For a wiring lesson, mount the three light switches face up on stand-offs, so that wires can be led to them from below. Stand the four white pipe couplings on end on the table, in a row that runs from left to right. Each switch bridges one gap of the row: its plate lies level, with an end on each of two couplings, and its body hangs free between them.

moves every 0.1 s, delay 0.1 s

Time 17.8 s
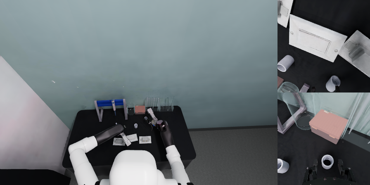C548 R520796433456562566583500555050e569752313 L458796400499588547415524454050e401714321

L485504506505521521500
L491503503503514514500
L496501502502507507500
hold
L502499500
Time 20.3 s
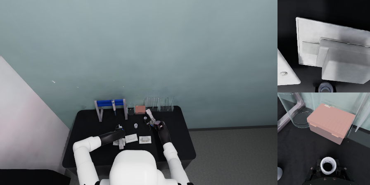C548 R517806437457562565584501555033e565749318 L452808406489583555402500481033e406715324

R503486491501496500490 L501484501497494493490
R503485482500493501490 L503478501495489488490
R507493468500489500490 L504476504492481480490
R508500458500485500490 L506478504489476473490
R509509460499487500490 L505481507488472469490
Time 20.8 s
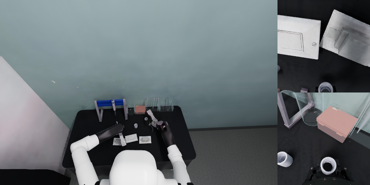C548 R518800428449561560576500565033e573751313 L454800406499589545410519461033e404714323

R508511468499489500490 L505487506486469467490
R503508480499494500490 L504493506485469467490
R502504492 L504496506486469467490
R498501497 L504501506486469467490
R499501498 L505504505485470467490
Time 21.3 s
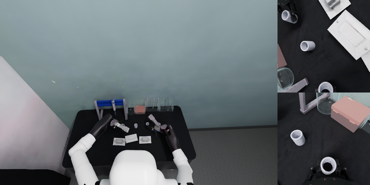C548 R521803418442562553567500574033e581753307 L459794409538587531472542414033e402721319

R499501498 L505509505485469467490
L507512505485469467490
L507517503485471468490
L507519503486473469490
L505516501489479476490
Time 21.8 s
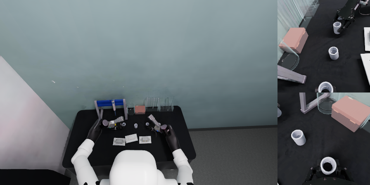C548 R521803417442562553567501574033e581753307 L462800413566564540540514410033e404732313

L503513500492485483490
L503505501496492490490
L502502500498497496490
L502498501
L502498501
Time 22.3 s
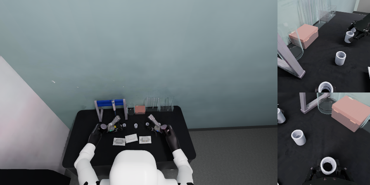C548 R521803417442562553567501574033e582753307 L463804412569557544553501415033e407738310

L501498501
L501498501
hold
hold
hold
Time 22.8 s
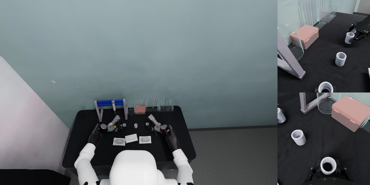C548 R521803417442562553567501574033e581753307 L463803413569556545554500416033e407738310

hold
R500502500 L500501500
R500504500 L500503500
R501507500 L500505499501500499490
R500509499 L499507499
R499508499 L499507499
R499506499 L500504500
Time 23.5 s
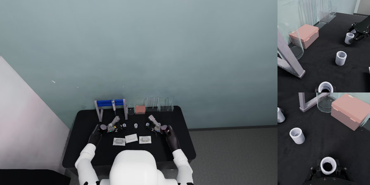C548 R521806417442562553567501574033e581753307 L463805413570555545554500416033e408739310

R499503500 L500502499
R499502500
R498501500500499500518 L500501499500500500518
R499501500500499500518 L500500500500500500518
R500495499500499500516 L498496499500500500515
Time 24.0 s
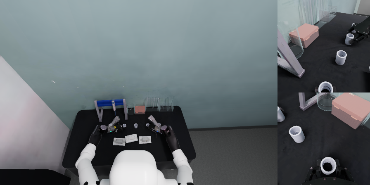C548 R521807417442562552567501574040e581753307 L463806412570555545554500416040e408739310

R502491497 L496491498
R508483493500497499500 L492480494500499498500
R513478489500495499500 L490470491500498495500
R517478484500487496505 L490462487501494487487
R518483478498480494505 L494458484500491481487
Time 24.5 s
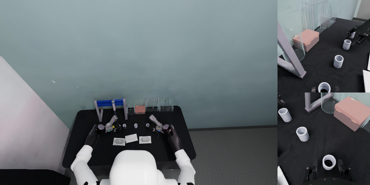C548 R524799411437564545558501581051e588750307 L461793410574547549557495418045e401739302

R514489470498473492500 L499465479498487476491
R507494461498469491500 L505469479497484472500
R498498452498471491500 L510482474494482471500
R490497448498473492500 L512487473493481470500
R486498455498479494500 L516496469490480469500
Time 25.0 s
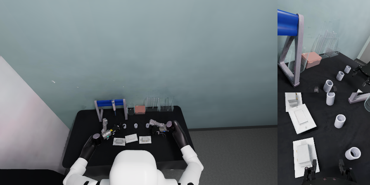C548 R524796389433574507510500599054e597741310 L463776400570513570568458440037e398746281

R488498466499486496500e511487503 L518501468487479469500
R494499481500492498500e511487503 L523508464484478468500
R501500493501496498500 L525512463482477466500
L530521460479478465500
L531525459477478465500
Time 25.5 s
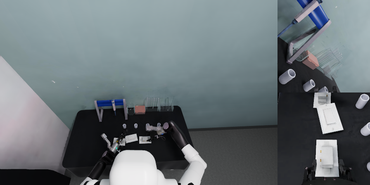C548 R520795379436576498497500600054e600737311 L473780384539504592544411486037e413756256

Re505491504 L533531458477481467500
Re506489504 L534535459478483468500
R503500501 L526532468482488476500
L520528476487492484500
L510519488493495492500
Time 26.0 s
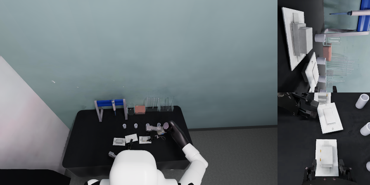C548 R521795380436577498497500600054e602735312 L485796367518523596496403524037e435759239

L507512494497498497500
Re504492503 L502505499e494501505
Re504492503 L501503499e492501505
R502500501
hold
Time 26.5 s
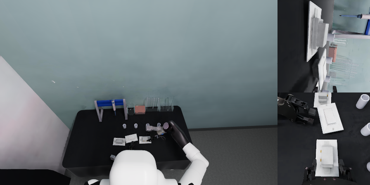C548 R521795380436577498496500600054e602733313 L487799366517525595493404526037e437759239

hold
R498504500 L500502502
R497508500 L499503505
R494515499 L497504511
R492521499 L494505516
R492520498 L494503518e494505517
